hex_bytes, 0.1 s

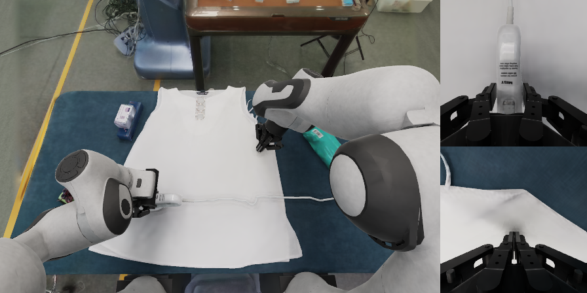R 140 812 338, -33 90 -28, 62 -2 -78, 1. L -221 735 136, 19 98 -1, -2 0 -100, 35. Camera 837, -1 92 39, 100 1 0

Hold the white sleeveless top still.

800800800800800800FFD7EB7FD831800800800FF5
